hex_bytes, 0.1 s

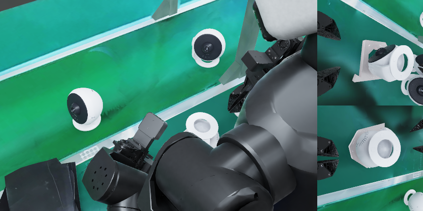R 213 849 674, -50 86 -11, -43 -14 89, 4. L 2 877 504, 38 80 46, 75 3 -66, 57. Camera 955, 0 78 63, 100 0 0

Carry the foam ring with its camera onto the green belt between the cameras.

7E27F386E82A7DF7C4F6F81680D87F7CF7EC836657
